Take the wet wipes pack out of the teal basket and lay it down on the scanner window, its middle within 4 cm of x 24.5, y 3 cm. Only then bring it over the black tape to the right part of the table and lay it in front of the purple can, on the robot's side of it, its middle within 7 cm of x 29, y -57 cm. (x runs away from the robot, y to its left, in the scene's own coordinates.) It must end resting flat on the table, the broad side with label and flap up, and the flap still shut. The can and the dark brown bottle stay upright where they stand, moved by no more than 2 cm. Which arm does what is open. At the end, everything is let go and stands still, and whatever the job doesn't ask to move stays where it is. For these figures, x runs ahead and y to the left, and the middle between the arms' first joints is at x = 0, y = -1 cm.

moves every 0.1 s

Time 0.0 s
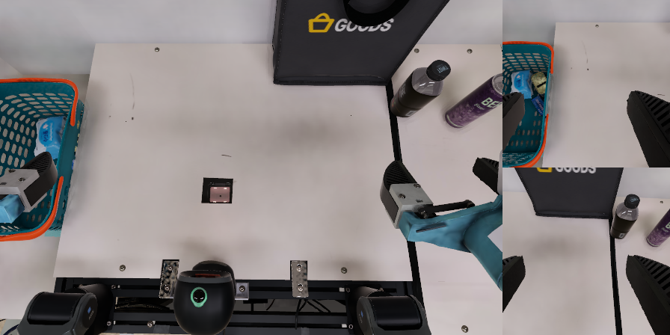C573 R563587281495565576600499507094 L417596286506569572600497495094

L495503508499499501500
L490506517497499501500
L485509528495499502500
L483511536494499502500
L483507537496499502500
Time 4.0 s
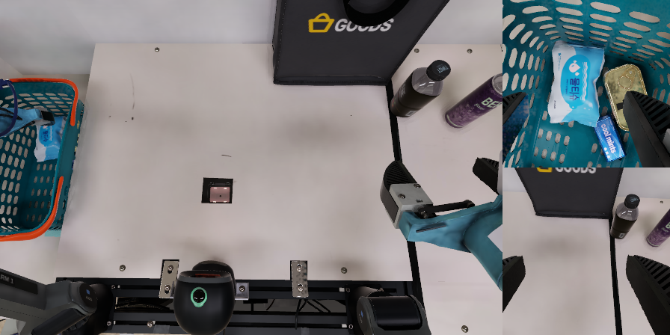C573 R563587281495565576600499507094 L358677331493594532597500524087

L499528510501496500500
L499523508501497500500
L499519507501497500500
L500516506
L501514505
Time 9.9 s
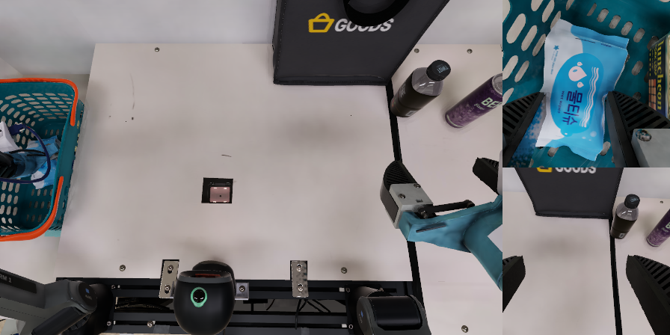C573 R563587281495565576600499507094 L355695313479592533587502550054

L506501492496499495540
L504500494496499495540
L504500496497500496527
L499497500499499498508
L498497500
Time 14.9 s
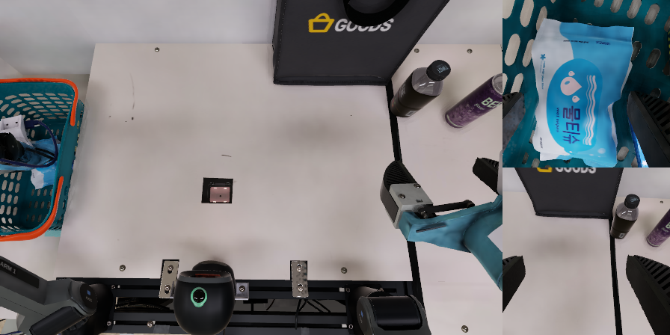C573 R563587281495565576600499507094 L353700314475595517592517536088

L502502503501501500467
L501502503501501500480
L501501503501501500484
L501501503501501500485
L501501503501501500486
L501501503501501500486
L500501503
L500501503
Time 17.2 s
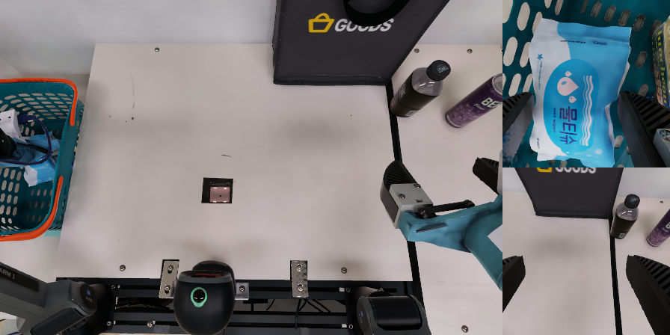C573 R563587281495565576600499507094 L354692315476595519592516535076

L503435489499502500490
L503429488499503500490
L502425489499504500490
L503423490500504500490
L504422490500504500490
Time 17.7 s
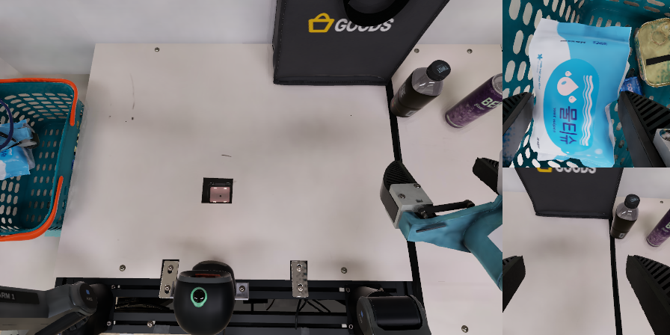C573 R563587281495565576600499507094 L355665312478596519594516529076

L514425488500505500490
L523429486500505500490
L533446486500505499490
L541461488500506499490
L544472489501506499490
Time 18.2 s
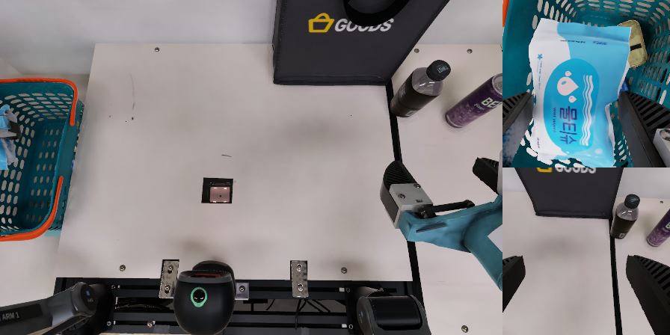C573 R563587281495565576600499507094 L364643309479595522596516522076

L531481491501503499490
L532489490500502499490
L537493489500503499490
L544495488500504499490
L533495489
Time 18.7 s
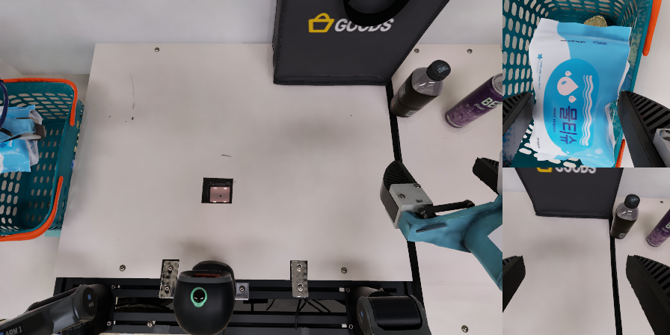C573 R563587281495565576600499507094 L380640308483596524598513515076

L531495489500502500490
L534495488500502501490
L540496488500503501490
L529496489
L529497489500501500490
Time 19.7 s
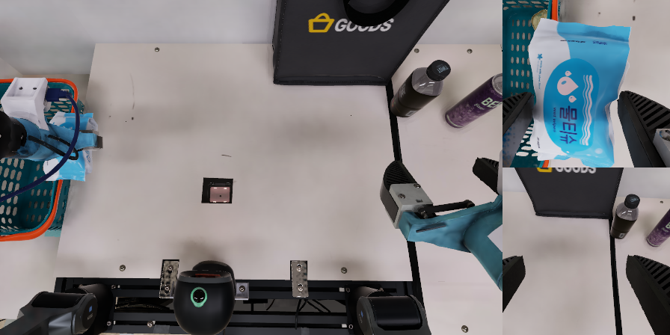C573 R563587281495565576600499507094 L407641305487595527599511507076

L537499488501502500490
L526499489
L525499489500501500490
L529500489500502500490
L535501488500502500490
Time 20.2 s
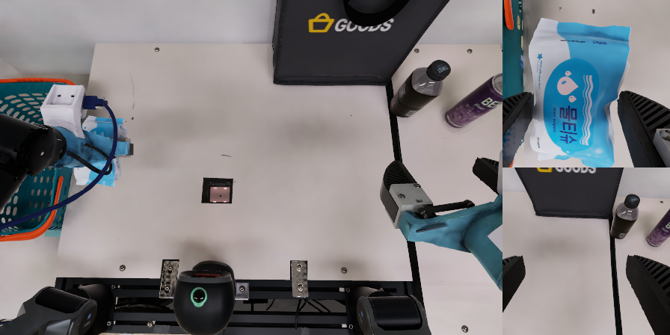C573 R563587281495565576600499507094 L424642302491595529600509501076

L525501490
L524502489499501501490
L527505488498501501490
L533507487498502501490
L523505490
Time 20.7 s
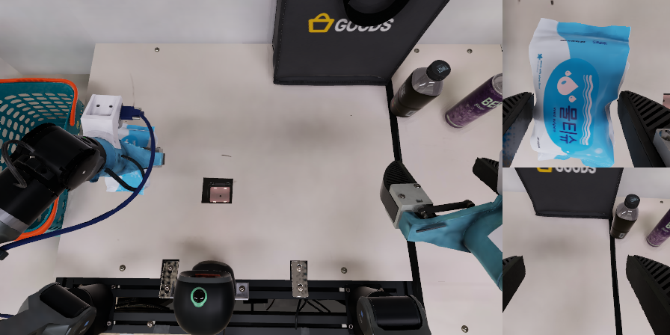C573 R563587281495565576600499507094 L439644299494596528600507497076

L523505490498501501490
L527505490498502502490
L534506489498503501490
L524503492
L524503492499501501490
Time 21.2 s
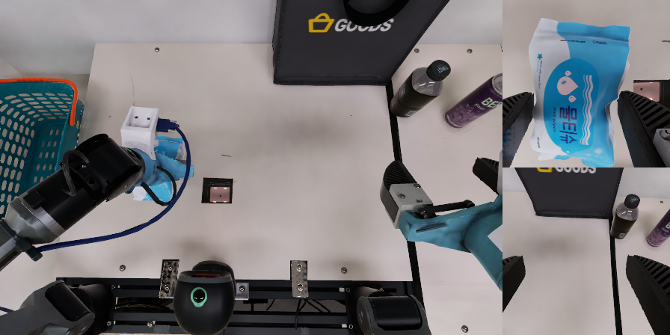C573 R563587281495565576600499507094 L451648294495597525599507492076

L528504491499501501490
L534506489498502501490
L524504492
L523505492499501502490
L527507491498501501490
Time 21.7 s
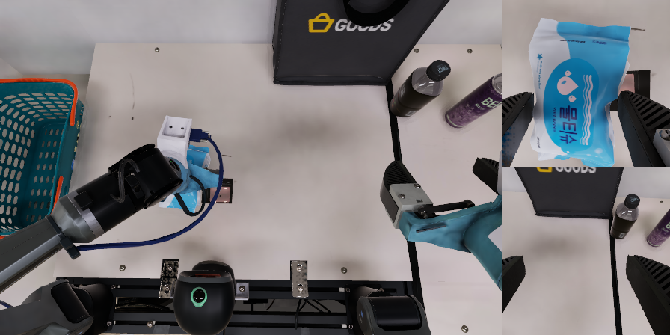C573 R563587281495565576600499507094 L463652291496597523599507489076

L526507491
L522510493498501502490
L519512494498500502490
L517515496498500502490
L515516497498500502490
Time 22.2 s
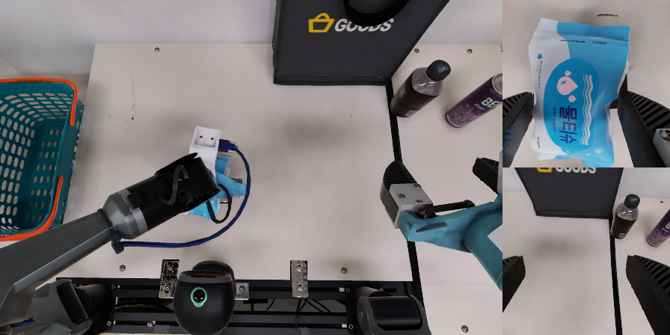C573 R563587281495565576600499507094 L473658288493598519599509486076

L512515499498499502490
L509513499
L505506500
L502500500
L500497500500499500519
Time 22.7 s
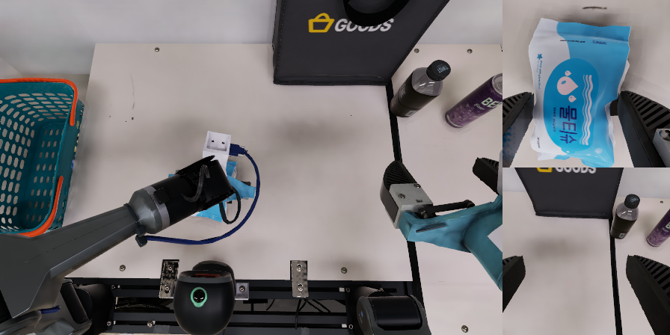C573 R563587281495565576600499507094 L476664288492598517598511485078

L500496500500499500519
L499496500500499500513
L498498499
L497498498
L497498498
L497498499
L497491498
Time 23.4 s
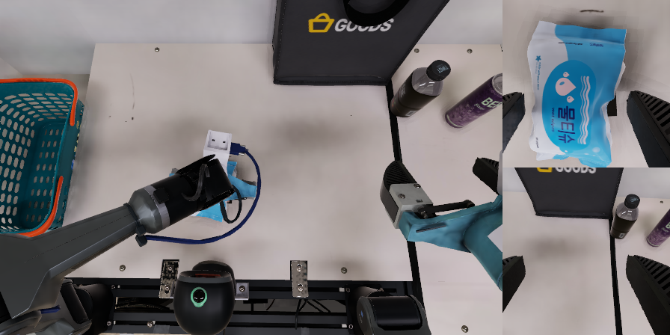C573 R563587281495565576600499507094 L477664288493598517598510486094

L498483497
L497473495502500499500
L496464493504500497500
L496461493506500495500
L496461494507499495500
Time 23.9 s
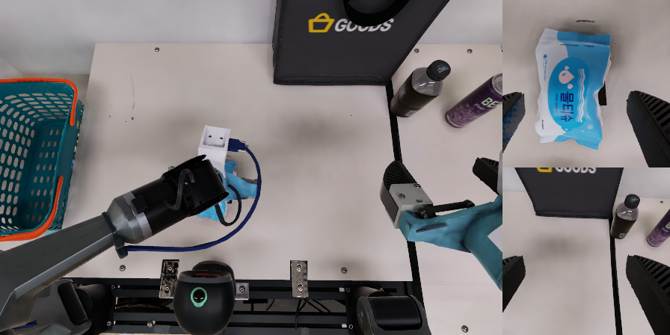C573 R563587281495565576600499507094 L479654288499598522599504485094

L494474496505499497500
L493485497
L492493498
L491496498
L491495498
L492495498
L492496498
L492496498
L492495498
L491496498
L491496498
L491496498
L491496498
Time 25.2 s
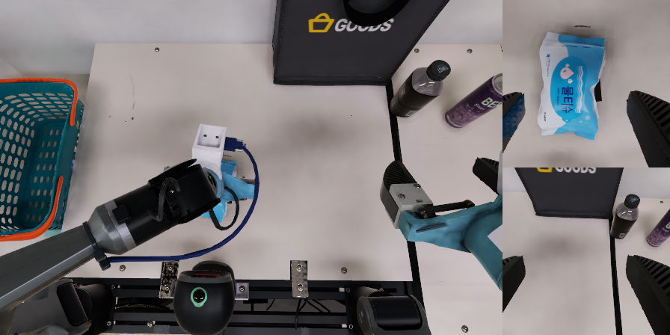C573 R563587281495565576600499507094 L480650287502597525599501485094

L491496498
L493497498
L495499498
L497500499
L498500499
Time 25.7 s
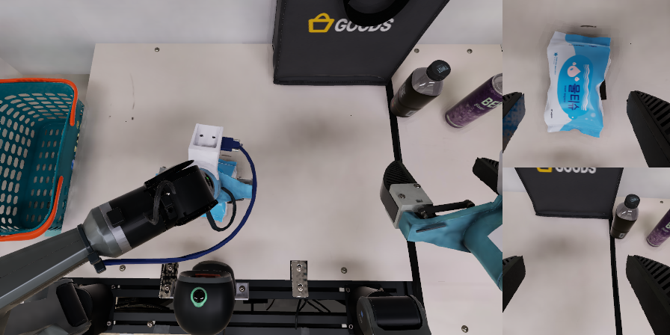C573 R563587281495565576600499507094 L478648287501597525599503486094

hold
hold
R493503505499500502500 L491494500501500499500
R487505511497500504500 L484488500503500498500
R480509518495502507500 L473482500504500497500
R476512524494503509500 L466479502505500496500
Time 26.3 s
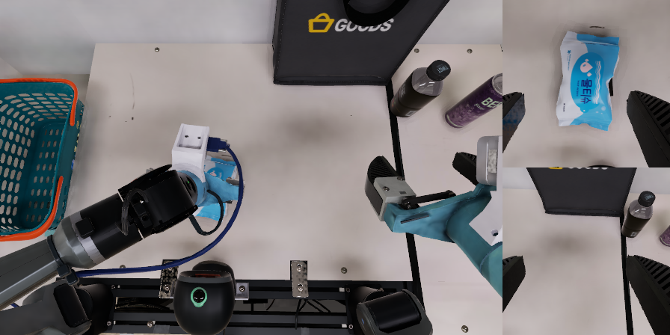C573 R558589283491567574599503510094 L474645286503596528599501487094

R479510522495504508500 L469483503505500497500
R476510522495503508500 L468486502504501498500
R471511523495502508500 L465489502504501499500
R467512525495502509500 L462490502504501499500
R476506520497502507500 L474493501503501499500
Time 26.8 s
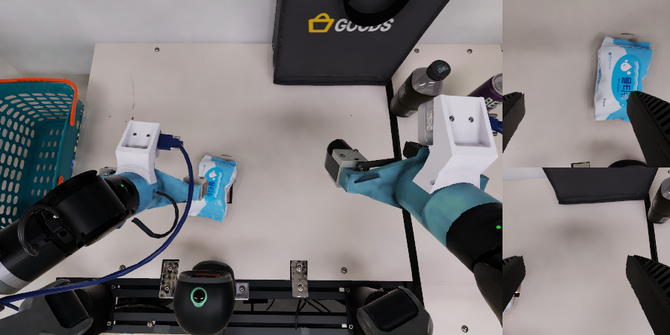C573 R547598292485575565599516505094 L457638287506594534599498488094

R475506517497502506500 L473496501503501499500
R470511516495501506500 L468497500
R463514516494502508500 L462497500503500500500
R473509514496502506500 L474498500
R472511509496502505500 L474498500
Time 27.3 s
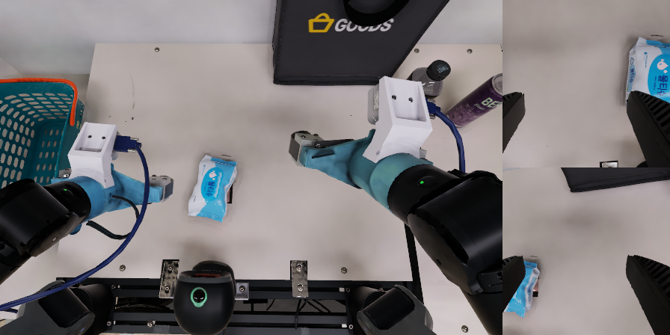C573 R536605296481579558598522501094 L444636287505593537599499489094

R469513506495502504500 L470497500502501499500
R463518505493503504500 L463496500503501499500
R474512506495502503500 L475498501
R474513504496502502500 L475498501503502499500
R471515502496502502500 L472497502503501499500
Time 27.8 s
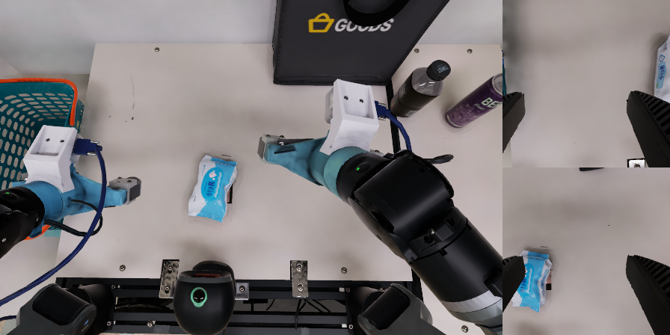C573 R526612296480584550597525497094 L430635286504592539599500489094

R464520499495503503500 L466496501503501499500
R474513501497503502500 L477497502503502499500
R475514500497503501500 L483497502503502499500
R472516497497502501500 L484497503503502499500
R467520495496503500500 L481497503503501499500
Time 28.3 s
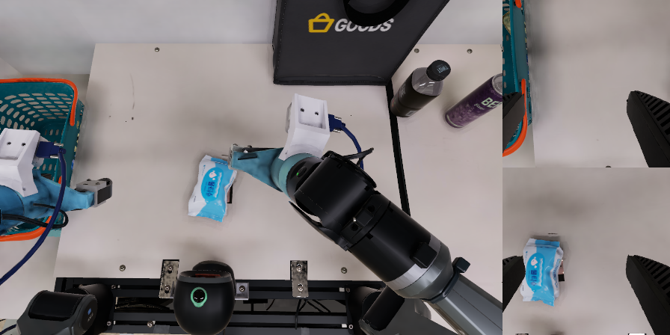C573 R513622293481589542596525491094 L418634285504591541600500490094

R474514497498502501500 L487497504503502499500
R475514497498502500500 L496498504502502498500
R472516495498502500500 L501499504
R467521493497503500500 L502499503
R475515495498502500500 L502499503
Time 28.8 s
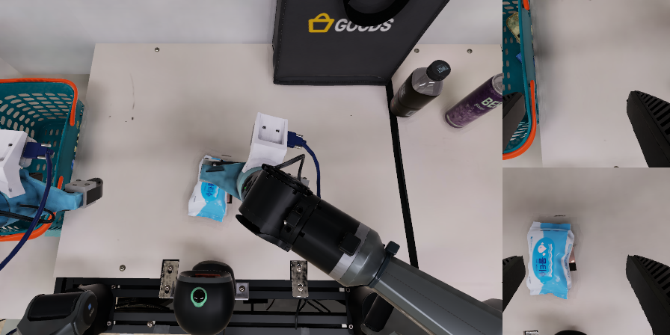C573 R502631289484592537597522487094 L415633286505591542599500489094

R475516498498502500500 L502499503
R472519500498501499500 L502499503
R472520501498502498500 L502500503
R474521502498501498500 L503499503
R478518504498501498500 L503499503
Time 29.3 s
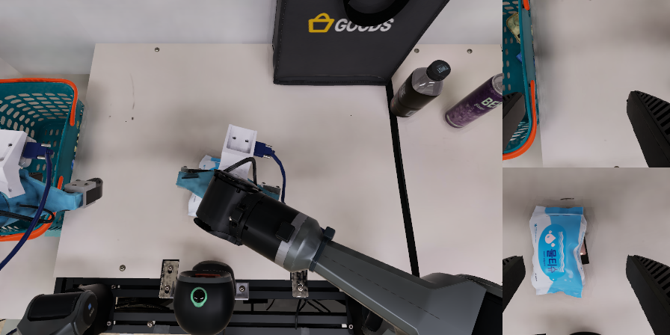C573 R493640287488594532597518483094 L415633286505591542599500489094

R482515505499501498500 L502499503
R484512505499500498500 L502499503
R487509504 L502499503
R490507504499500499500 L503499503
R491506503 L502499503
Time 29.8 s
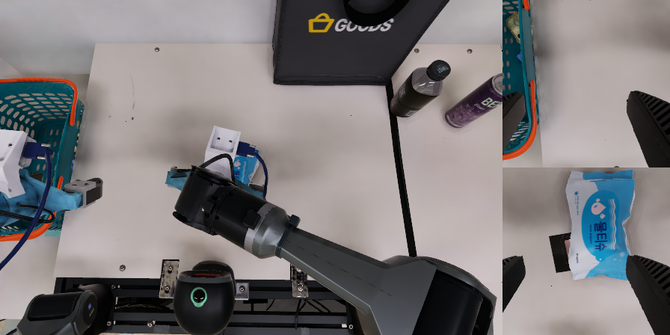C573 R489645288491595530598514483094 L415633286505591542599500489094

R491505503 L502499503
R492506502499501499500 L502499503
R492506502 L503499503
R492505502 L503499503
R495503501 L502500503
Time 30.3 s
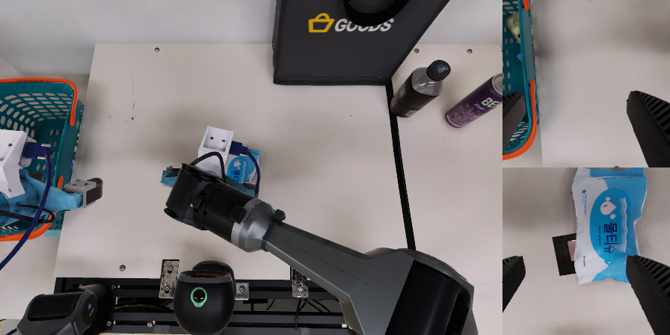C573 R486648289493595529598513483094 L415633286505591542599500489094

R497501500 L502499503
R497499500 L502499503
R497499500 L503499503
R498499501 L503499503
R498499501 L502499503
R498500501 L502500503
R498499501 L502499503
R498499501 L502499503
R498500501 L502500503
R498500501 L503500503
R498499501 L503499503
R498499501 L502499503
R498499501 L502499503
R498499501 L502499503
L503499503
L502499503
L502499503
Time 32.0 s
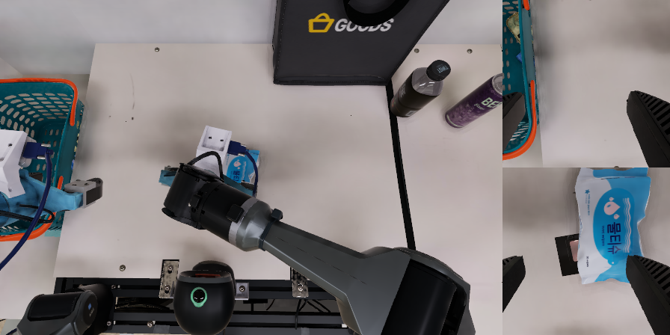C573 R485648290492595529598513483094 L415633286505591542599500489094

L502499503
L503499503
L503499503
L502499503
L502499503
L502499503
L503499503
R509502504499499499500 L502499503
R517503509498499498500 L502499503
R527506513498498497500 L502500503
R534506517498498497500 L503499503
R526509513 L502499503
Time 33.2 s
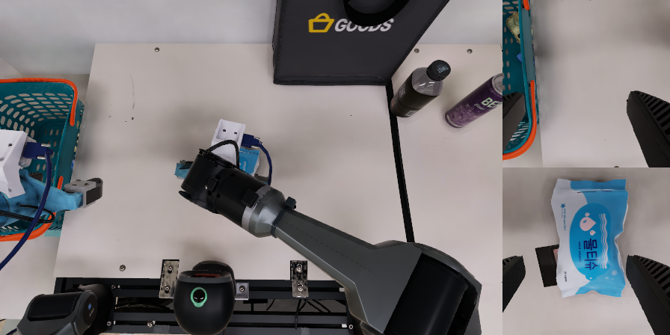C573 R492650292495596526598509483094 L415633286505591542599500489094

R516512508 L502500503
R506516504 L502499503
R502518503 L503499503
R501517504 L503499503
R501518506 L502499503
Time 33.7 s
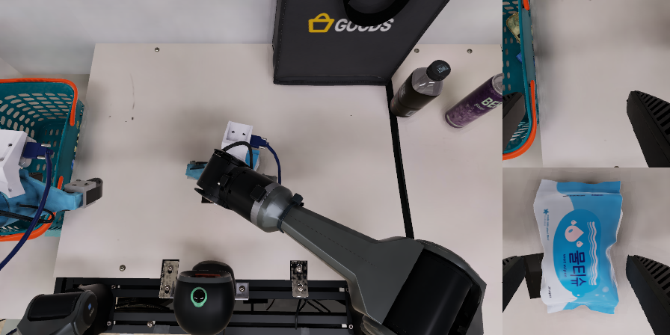C573 R495656294494597526598510484094 L415633286505591542599500489094

R502516506 L502499503
R503512506 L502500503
R503510506 L502500503
R503510506 L502499503
R504511506 L503499503
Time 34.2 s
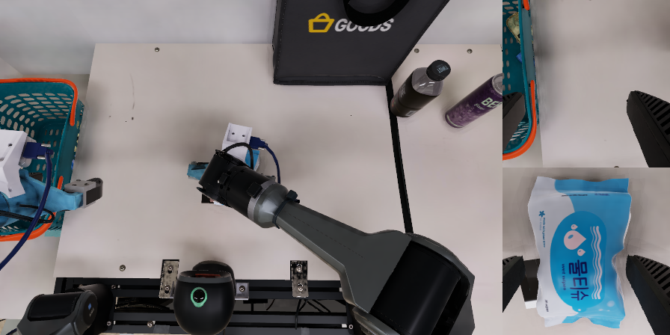C573 R494661295494597525598510484094 L415633286505591542599500489094

R504511506 L503499503
R504509505 L502499503
R504506505 L502500503
R504504504 L502499503
R504503504501500499467 L502499503
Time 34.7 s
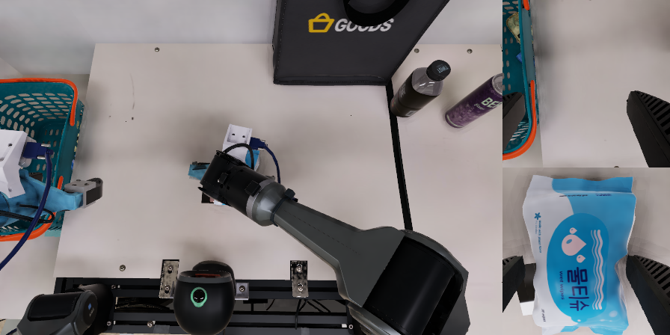C573 R494663296494597525598510484094 L415633286505591542599500489094

R504503503501500499467 L502499503
R504502503501500499479 L503499503
R504502503501499499482 L503499503
R504502503501499499483 L502499503
R504502503501499499483 L502500503
R504502503501500499483 L502500503
R504502503 L502499503
R504502503 L502499503
R504502503 L503499503
R504502503 L503499503
R504502503 L502500503
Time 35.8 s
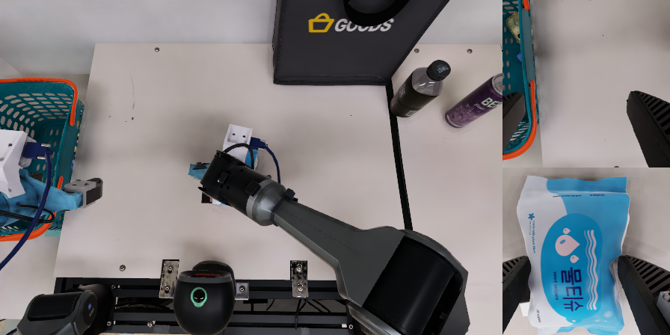C573 R494663296494597525598510484078 L415633286505591542599500489094

R504502503 L502499503
R504502502 L502499503
R503502502 L502499503
R503502501 L502500503
R503502501 L503499503
R503502501 L503499503
R503502501 L502499503
R503502501 L502499503
R503502501 L502499503
R503502501 L503499503
R503502500 L503500503
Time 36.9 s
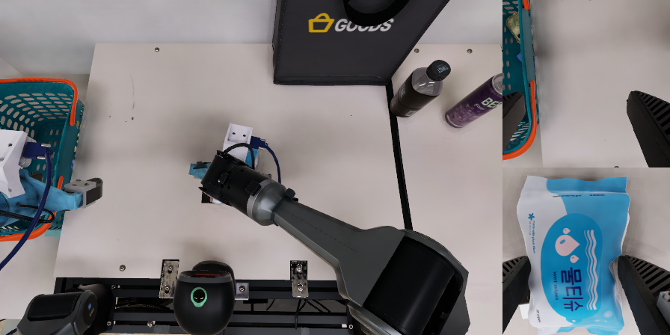C573 R495663297494596526598511484078 L415633286505591542599500489094

R502502500 L502499503
R502502499 L502499503
R502501499 L502500503
R502502499 L502499503
R502502499 L502499503
R502502499 L503499503
R502502499 L503500503
R502501499 L502500503
R502501499 L502499503
R509492500 L502499503
R515482501 L502500503
R528471502 L502500503
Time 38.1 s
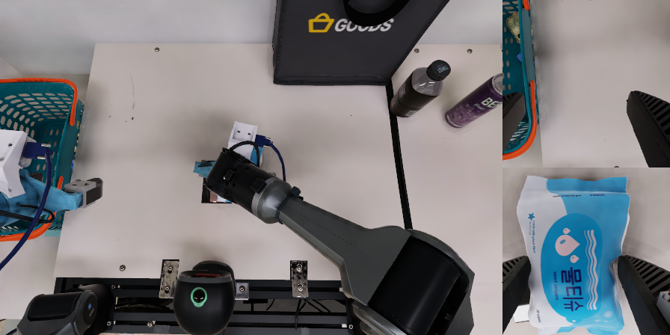C573 R499662297496597526598508483078 L415633286505591542599500489094

R536460502500498500490 L503499503
R537463501500497502490 L503499503
R536471499500497503490 L502500503
R536480498500497502490 L502499503
R522484498501497503490 L502499503
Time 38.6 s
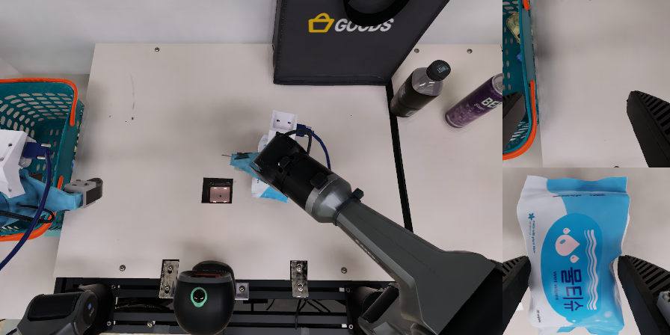C573 R518654298498597524599505484078 L415633286505591542599500489094

R522486499501497503490 L503500503
R525487499501497504490 L502499503
R531487500502497504490 L502499503
R521488502502497504490 L502499503
R520487503503497504490 L503499503
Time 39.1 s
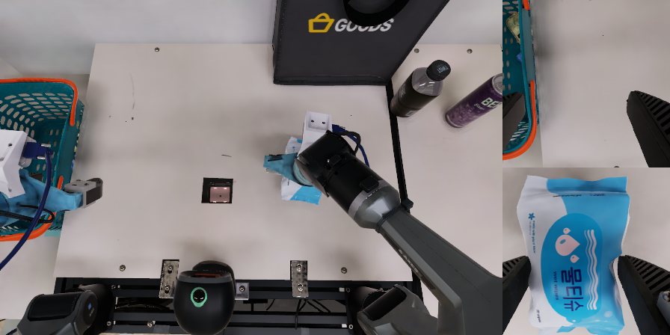C573 R532653296499598521599504486078 L415633286505591542599500489094

R523487504503496504490 L503500503
R530487504503496504490 L502500503
R520488505504497504490 L502499503
R521488505504497504490 L502499503
R524488506504497504490 L502499503
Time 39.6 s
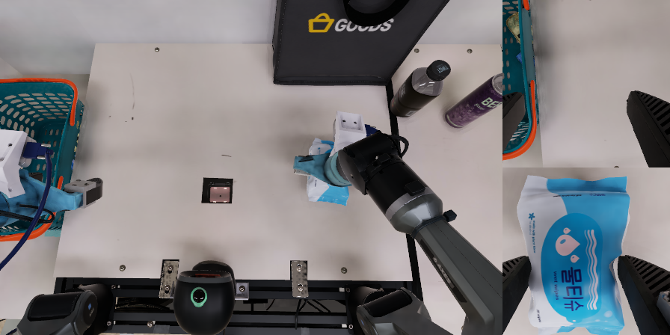C573 R547653296498598520599505487078 L415633286505591542599500489094

R531488506504496503490 L502499503
R521489506504496503490 L503499503
R521489507505496503490 L503500503
R525488508505496503490 L502500503
R531488508505496503490 L502499503
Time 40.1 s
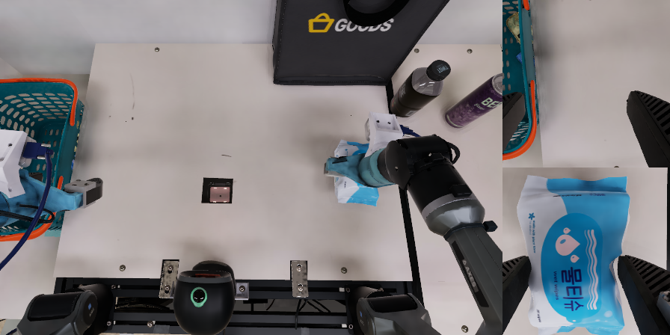C573 R561653295497598518599505490078 L415633286505591542599500489094

R522488508505497502490 L502499503
R523488508505497502490 L502499503
R527489508505497502490 L502500503
R534489509505496502490 L502500503
R524489509504496501490 L503499503
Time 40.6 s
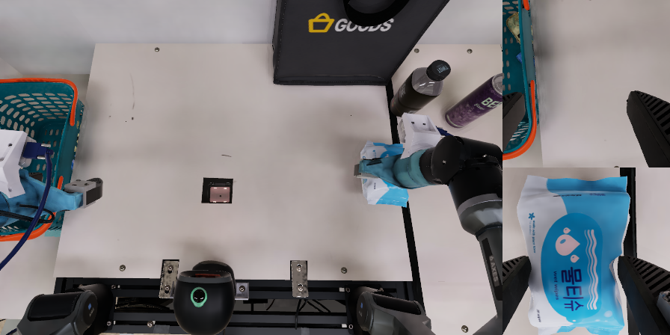C573 R575653295495598518600506492078 L415633286505591542599500489094

R525489510504496501490 L503499503
R529489511504497501490 L502499503
R536489511505497501490 L502500503
R527488512505497501490 L502499503
R527488512505496501490 L503499503
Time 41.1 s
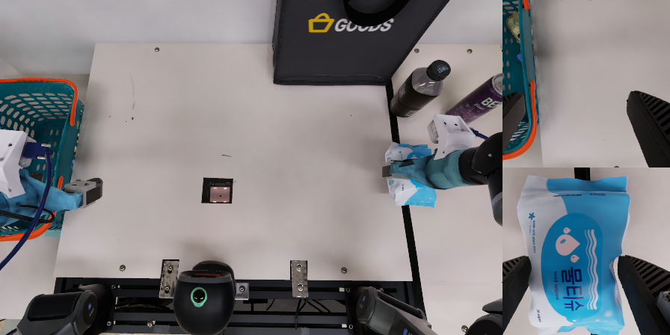C573 R589653294494598517600507494078 L415633286505591542599500489094

R531489512504496500490 L502500503
R537489512504497500490 L502500503
R528489512505497500490 L502499503
R529489512505497500490 L503499503
R532490512505497500490 L503500503
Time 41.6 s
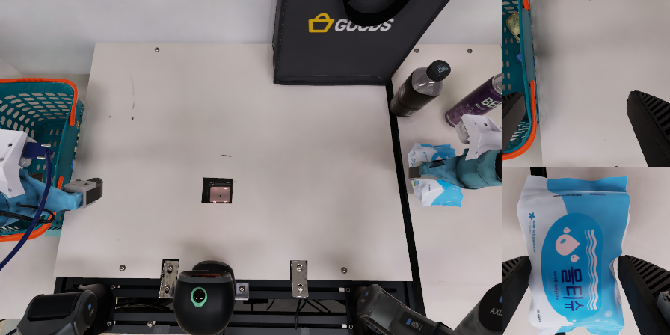C573 R603654294493598517600508497078 L415633286505591542599500489094

R538490512505497500490 L502499503
R528489513505497499490 L502499503
R527493513505497499490 L502499503
R529496514505498499490 L502499503
R523495513505498499490 L502499503
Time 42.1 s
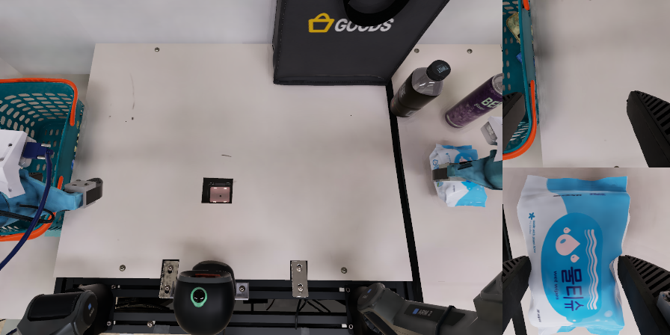C573 R616657294492598516600508499078 L415633286505591542599500489094

R521496514505498499490 L503500503
R520498515505498499490 L503500503
R516496515505499499490 L502499503
R515496515506499498490 L502499503
R514496516506499498490 L502499503
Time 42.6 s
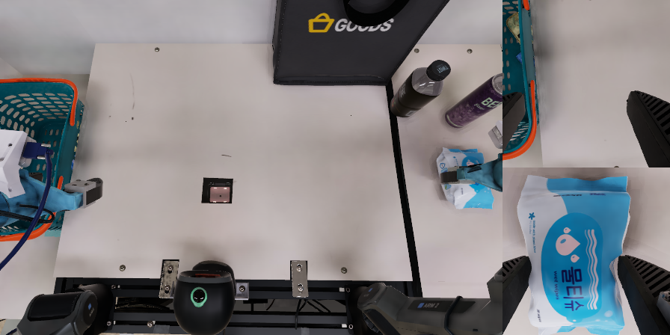C573 R622661294490598515599510500078 L415633286505591542599500489094

R515496517506499497490 L502499503
R513494517506500497490 L502500503
R512493517506500497490 L502499503
R511493516506500498490 L503499503
R510495515506500498490 L503500503
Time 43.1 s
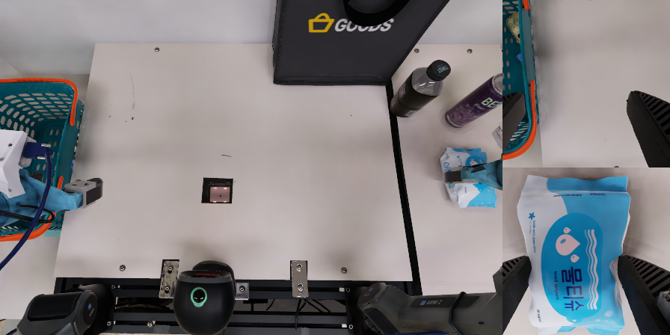C573 R625663295491598516600509500078 L415633286505591542599500489094

R510497514505500498490 L502499503
R510499514505500498490 L502499503
R508498513504500499490 L502499503
R506498512504500499490 L502499503
R504498511503500499490 L502500503
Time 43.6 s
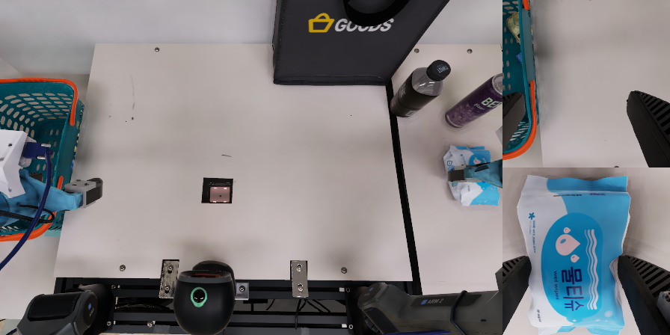C573 R627663296492598518600508501078 L415633286505591542599500489094

R503498510503500499490 L503499503
R503498511503500499490 L503499503
R503498511503500499490 L502500503
R503498510503500499490 L502499503
R503498510503500499490 L502499503
R503498510503500499490 L502499503
R503498511503500499490 L502499503
R503498511503500499490 L503500503
R502498509503500499490 L503499503
R502498509 L502499503
R501498509 L502499503
R501498509 L502499503
R501498508 L502499503
R501498508 L502499503
R501498508 L502499503
R501498508 L503499503
R501498509 L503499503
R501498508 L502499503
